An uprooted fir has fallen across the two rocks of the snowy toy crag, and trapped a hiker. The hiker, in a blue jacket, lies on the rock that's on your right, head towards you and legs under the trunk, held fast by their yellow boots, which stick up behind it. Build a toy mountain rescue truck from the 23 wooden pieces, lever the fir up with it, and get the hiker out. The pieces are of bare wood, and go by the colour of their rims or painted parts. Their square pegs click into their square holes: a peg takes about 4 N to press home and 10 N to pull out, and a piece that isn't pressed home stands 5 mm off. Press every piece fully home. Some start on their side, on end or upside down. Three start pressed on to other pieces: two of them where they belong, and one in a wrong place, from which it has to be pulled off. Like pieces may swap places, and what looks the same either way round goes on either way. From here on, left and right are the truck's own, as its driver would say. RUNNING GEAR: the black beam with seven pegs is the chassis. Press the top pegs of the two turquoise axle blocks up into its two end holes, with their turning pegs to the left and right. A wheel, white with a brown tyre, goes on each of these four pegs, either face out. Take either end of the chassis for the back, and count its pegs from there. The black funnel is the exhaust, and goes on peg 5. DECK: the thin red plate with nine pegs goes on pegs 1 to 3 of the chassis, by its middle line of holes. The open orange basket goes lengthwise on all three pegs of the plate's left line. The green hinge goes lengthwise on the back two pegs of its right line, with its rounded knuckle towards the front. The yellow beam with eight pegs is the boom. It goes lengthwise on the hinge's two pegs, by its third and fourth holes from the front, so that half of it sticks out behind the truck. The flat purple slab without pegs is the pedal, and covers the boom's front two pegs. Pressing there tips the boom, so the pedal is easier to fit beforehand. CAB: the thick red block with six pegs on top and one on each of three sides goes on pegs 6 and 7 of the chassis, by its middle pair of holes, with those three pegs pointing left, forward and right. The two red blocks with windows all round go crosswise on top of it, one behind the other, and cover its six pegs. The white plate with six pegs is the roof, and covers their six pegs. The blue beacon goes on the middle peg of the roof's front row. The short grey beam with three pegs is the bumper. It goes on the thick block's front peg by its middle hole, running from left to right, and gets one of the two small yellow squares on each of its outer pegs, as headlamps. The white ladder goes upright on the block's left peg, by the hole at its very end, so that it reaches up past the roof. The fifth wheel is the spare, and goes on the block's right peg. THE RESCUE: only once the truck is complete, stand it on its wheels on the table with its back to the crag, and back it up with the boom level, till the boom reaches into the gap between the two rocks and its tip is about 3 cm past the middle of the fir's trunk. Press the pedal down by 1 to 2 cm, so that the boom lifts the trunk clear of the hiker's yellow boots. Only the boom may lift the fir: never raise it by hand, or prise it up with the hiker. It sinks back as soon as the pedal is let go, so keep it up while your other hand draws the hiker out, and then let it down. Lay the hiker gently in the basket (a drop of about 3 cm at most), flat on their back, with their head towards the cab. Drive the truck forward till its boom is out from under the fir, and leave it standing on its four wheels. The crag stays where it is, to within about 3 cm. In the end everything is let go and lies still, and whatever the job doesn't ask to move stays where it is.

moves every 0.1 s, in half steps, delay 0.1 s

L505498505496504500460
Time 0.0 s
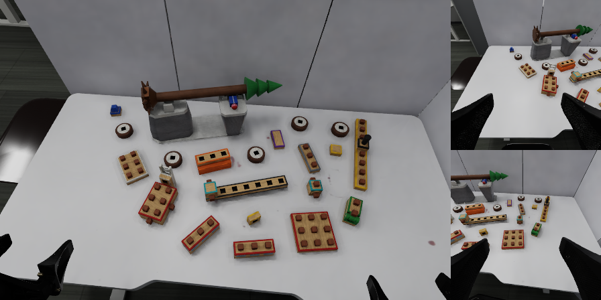C555 R566616266497543590600502502100 L422614281510550586599498490100

L509494511490508501460
L514490518484510502467
L519486524482514502486
L526484531478516503495
L533484536476518505500
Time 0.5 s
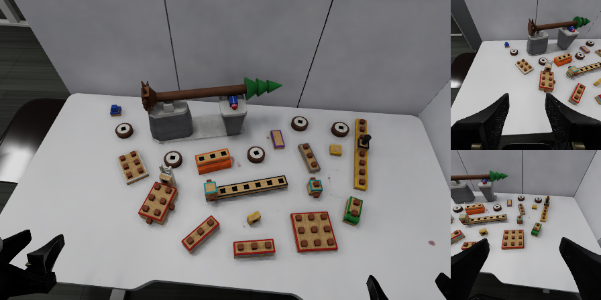C555 R566616266497543590600502502100 L424614284514558580599498484052

L542488545472520505500
L550490550471524508500
L563496555469528508500
L571502556467528508500
L573510554469524510500
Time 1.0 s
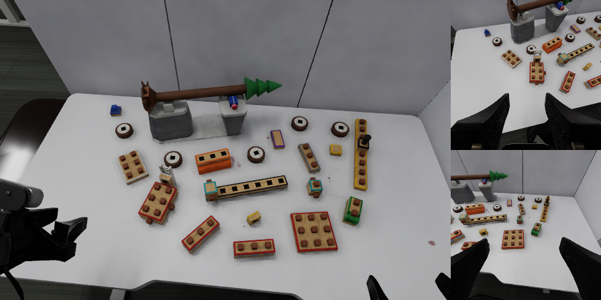C555 R566616266497543590600502502100 L433614292523576561594498467052

L571516554471522511500
L555514540481516508500
L557518536483516508500
L564526533481518510500
L562526531481516510500
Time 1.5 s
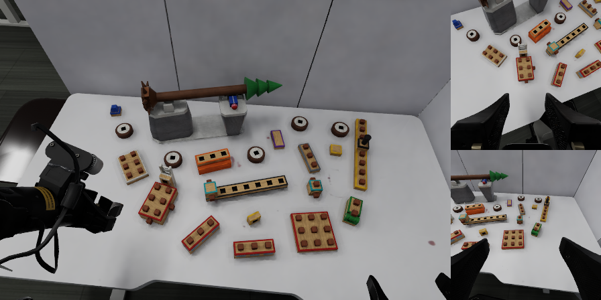C555 R566616266497543590600502502100 L446618300523588542589498454052

L564532527483514510500
L568538526481516512500
L567540524483516512500
L567546520483516512500
L568550514483516512500
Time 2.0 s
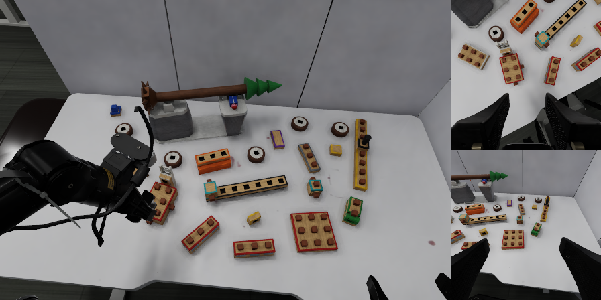C555 R566616266497543590600502502100 L458627305518595525583499444052

L568554512483516512500
L567558506484516514500
L567562502486516514500
L564562500486514514500
L562566495488514514500
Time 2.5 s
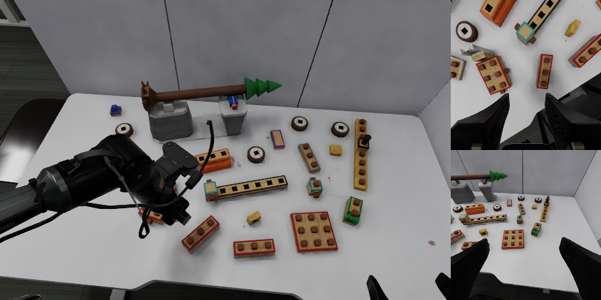C555 R566616266497543590600502502100 L471640306510599511575499434052

L555566491488512514500
L549562490489512511500
L538546496493508509500
L528540497495506505500
L520536500
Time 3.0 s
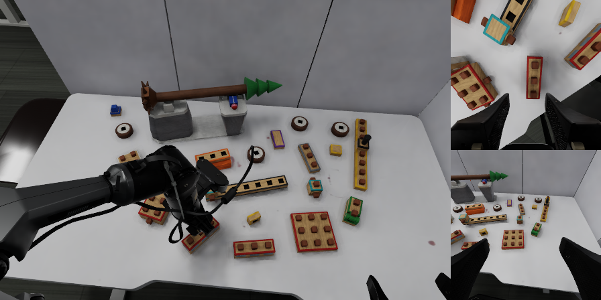C555 R566616266497543590600502502100 L480653303501600501569500428052

L516534500498502502500
L514532498
L510528497
L507526495498502502500
L503526494
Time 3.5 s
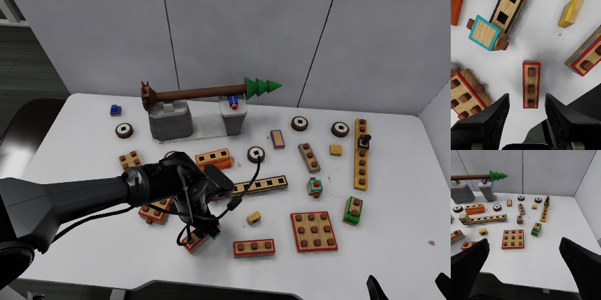C555 R566616266497543590600502502100 L482658304501600501568500427052

L503526494
L503526494496502504500
L503520494
L502516496
L502510498
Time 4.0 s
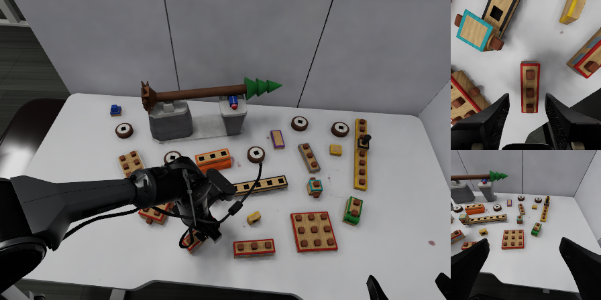C555 R566616266497543590600502502100 L482661303500600500568500426052

L502508498
L502506498
L502508498
L502506498
L502504498
hold
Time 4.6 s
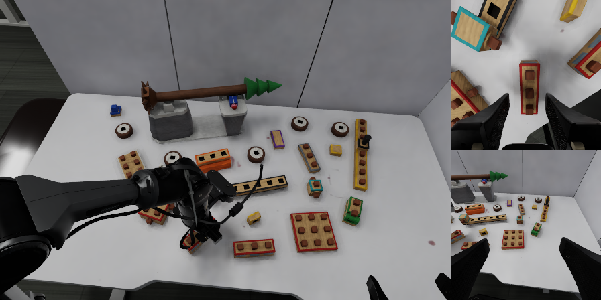C555 R566616266497543590600502502100 L482662303499600499567500426052

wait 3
L502512500502500500493
L502524500502500500493
L502530498
L500526496
L498522498
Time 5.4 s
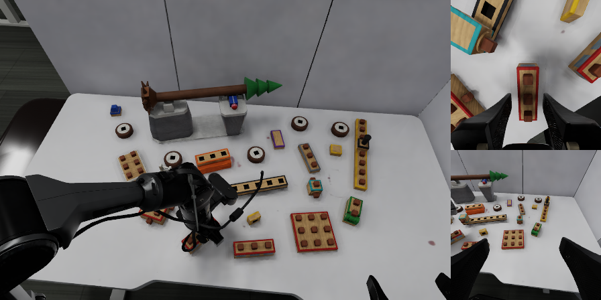C555 R566616266497543590600502502100 L483665303500600500567500426045

L496520498
L496520500
L496516500
L496514500
L494514501
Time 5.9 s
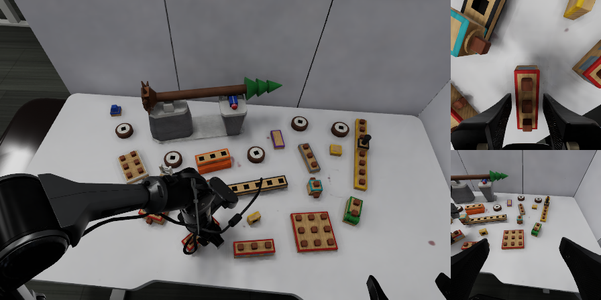C555 R566616266497543590600502502100 L484669303500600500567500426045

L494510499
L494508499
L494504501
L494504501
L494502499500500500460
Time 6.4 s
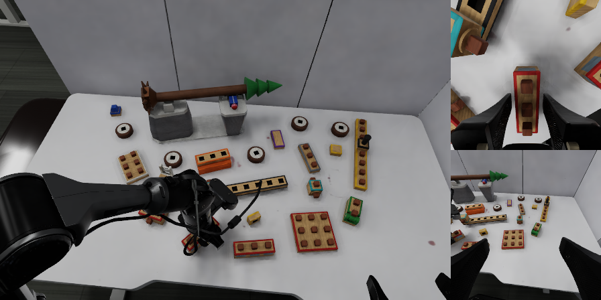C555 R566616266497543590600502502100 L484670303500600500567500426045

L494502499500500500460
L496502500500500500471
L496502500500500500470
L496502500500500500470
hold
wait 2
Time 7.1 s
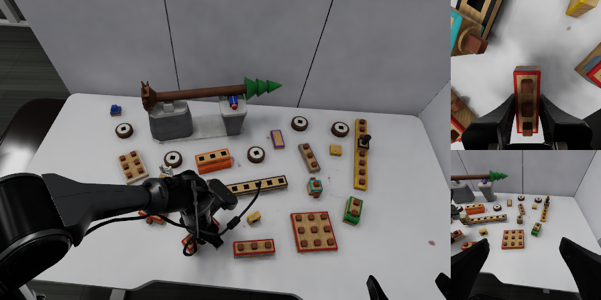C555 R566616266497543590600502502100 L483670303500600501567500426031

hold
L494482501500498500490
L492462503
L472440499502492498490
L456418499504488496490
L437408495505482493490
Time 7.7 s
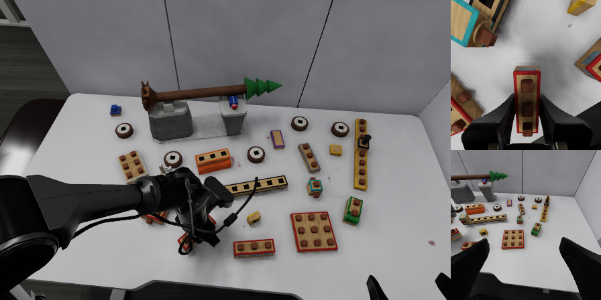C555 R566616266497543590600502502100 L480666302501600501569500427031

L426406491504480496490
L419412496504472496490
L416418504504466496490
L431442530502460496490
L446462551500458498490
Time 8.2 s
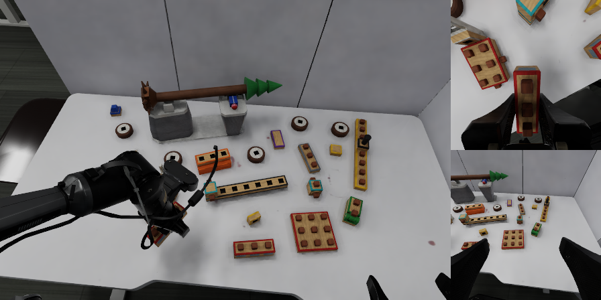C555 R566616266497543590600502502100 L464649303503600505580501440031

L472492566498462498490
L492508571498470498490
L504518566496478498490
L508514553498484498490
L511512543502488496490
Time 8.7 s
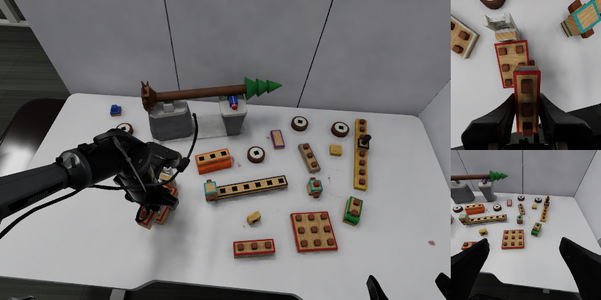C555 R566616266497543590600502502100 L457651313499600501591501458031

L512510535502490496490
L512510531502492496490
L511506529502492496490
L511504527504492496490
L511502525504492496490
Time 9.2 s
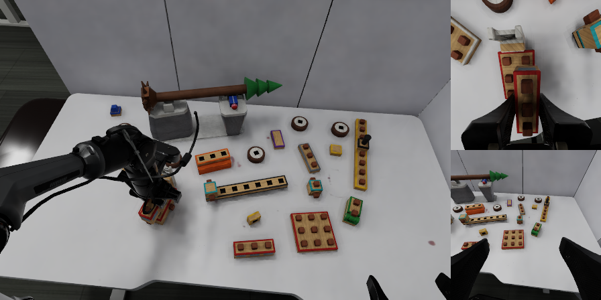C555 R566616266497543590600502502100 L457656318499600500592501462031

L511502525504494496490
L511500525504494496490
L511498523504494496490
L512494519504496496490
L512490517504496496490
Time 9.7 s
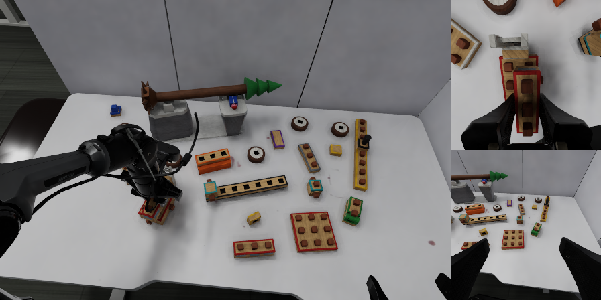C555 R566616266497543590600502502100 L457659320499600500593501464031

L512488515504496496490
L512488515504496496490
L512488513504496496490
L512488513504496496490
L509490511
L505494505
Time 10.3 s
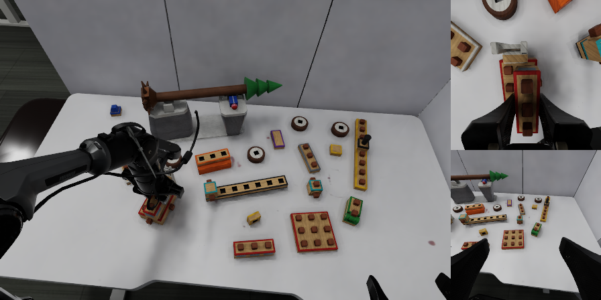C555 R566616266497543590600502502100 L458658322500600501594500465031

hold
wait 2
L500504500
L500510500
L500510502
L502508504
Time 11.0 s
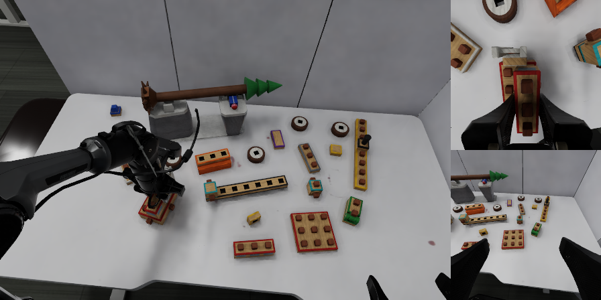C555 R566616266497543590600502502100 L458658322501600501594500466031

L500506502
L500506502
L500504502
L500504502
L500504500
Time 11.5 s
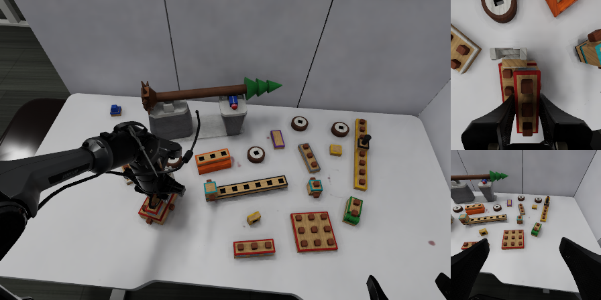C555 R566616266497543590600502502100 L458659322500600501594500466031

L500506500
L500504500
L500504498
L500504498
L498504498
L500504498
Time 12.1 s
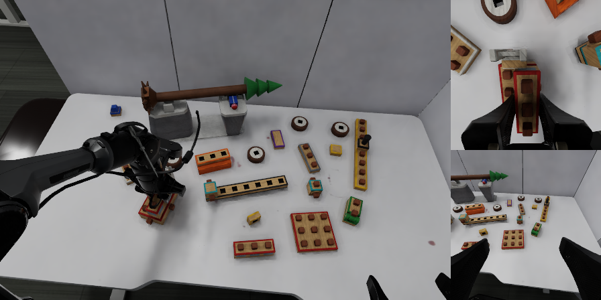C555 R566616266497543590600502502100 L458659323501600502594500466031

L500504498
L498504498
L498504498
L500504498
hold
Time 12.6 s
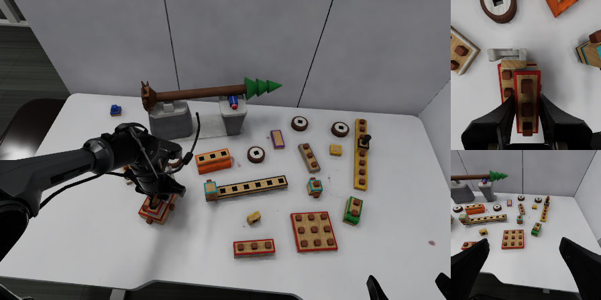C555 R566616266497543590600502502100 L458660322501600502594500466031

L500504498
L500504498
hold
hold
hold
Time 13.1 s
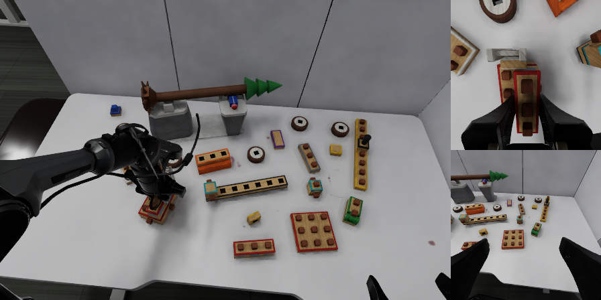C555 R566616266497543590600502502100 L458660322501600502594500466031

hold
L500508500
L500514500
L495524493496500502490
L490534483491500505490
L482548470485500510490
L477560458479500513490
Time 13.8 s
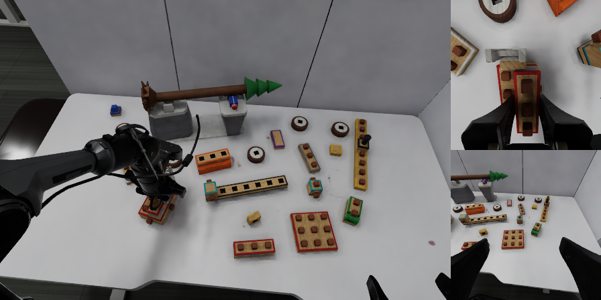C555 R566616266497543590600502502100 L458661322501600502594500466031

L477558458479500513490
L478552464481500510490
L478548464481500510490
L479548462481500510490
L479546462481500510490
L487530477489500507490
L495512493496500502490
L500504498500500500490
L500496502502500500490
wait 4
L500500500502500500515
L500500500502500500515
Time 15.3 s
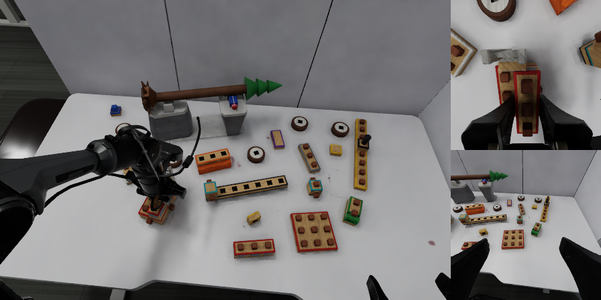C555 R566616266497543590600502502100 L458662322501600501594500466032

L500500500500500500512
L500496504
L500496504
L502496504
L502496504
L502476502
L502454502
L504422498
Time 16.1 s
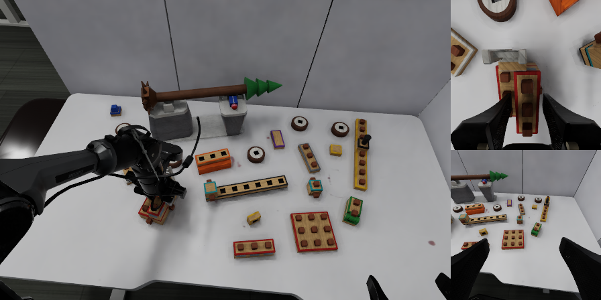C555 R566616266497543590600502502100 L459661323501600501594500467045

L504400496
L531418492502494500500
L559444487502490500500
L573468483502486502500
L578482481502484502500
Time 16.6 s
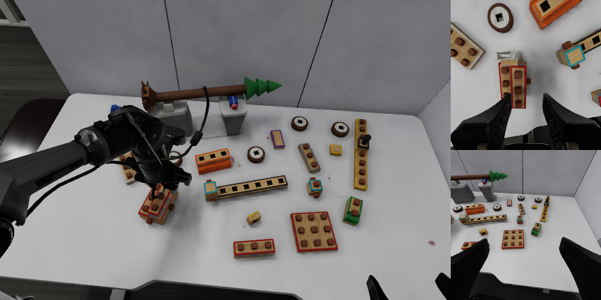C555 R566616266497543590600502502100 L465646322502600504595500469045

L580496476502482502500
L580502474502482502500
L579506472502482502488
L579506469502484500488
L579506467502484500494
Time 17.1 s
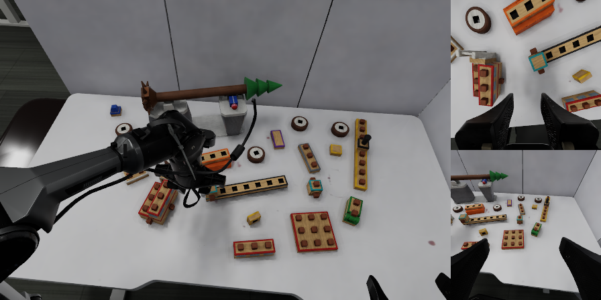C555 R566616266497543590600502502100 L484644317501600507598500481034

L576508461504484500500
L575508457504484500500
L573510455504484498500
L571510451504484498500
L569510450504484498500
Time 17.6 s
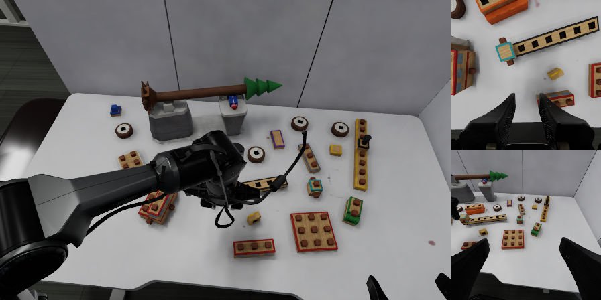C555 R566616266497543590600502502100 L500645309503599510600498491034

L566510448504484498500
L564514442502484498500
L556514443502484498500
L548514448502486500500
L537512457502488500500
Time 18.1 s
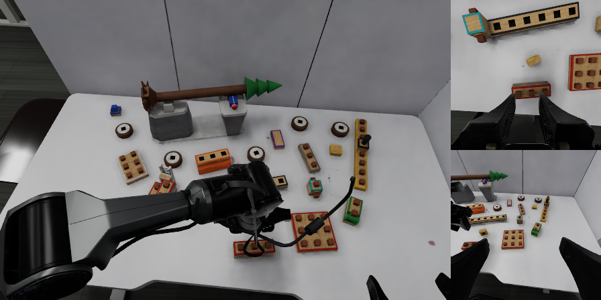C555 R566616266497543590600502502100 L512647298504599512600496500034

L521522473500492502500
L506530485500496504500
L499532492
L497530492501498506500
L497530492
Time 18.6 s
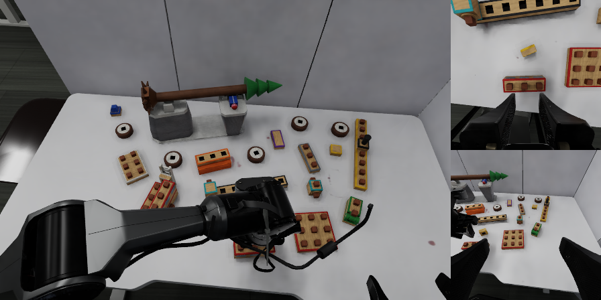C555 R566616266497543590600502502100 L515651294503599513600496505034

L497528492
L497528494500498504500
L497528494
L497524494
L497520494
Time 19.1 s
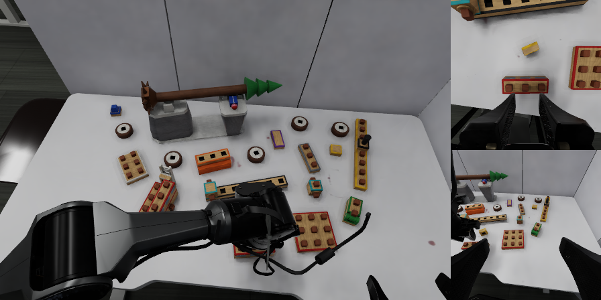C555 R566616266497543590600502502100 L515654293501599513600498506034

L497514494
L497512494
L498512496
L498512496
L498510496
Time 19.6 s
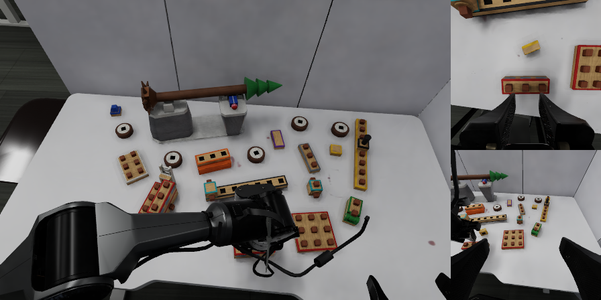C555 R566616266497543590600502502100 L515655293501599513600498506034

L498506498
hold
hold
hold
L498514502498500502493
L498526504498500502493
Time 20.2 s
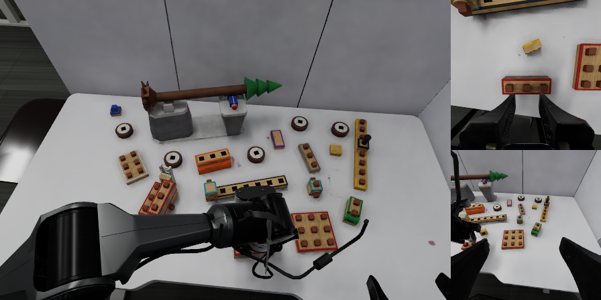C555 R566616266497543590600502502100 L515657292500599513600499506030

L499532506
L499526508
L499520510
L499516510
L497516508
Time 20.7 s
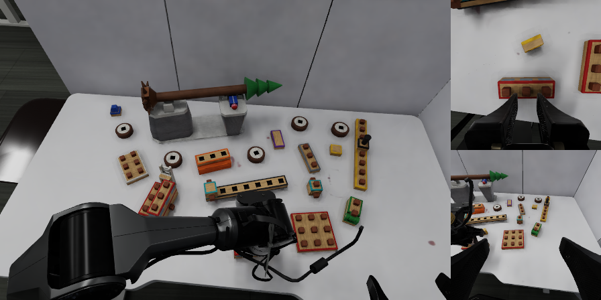C555 R566616266497543590600502502100 L515662292499599512600500505027

L497514508
L497514508
L497514508
L499510508
L499506508
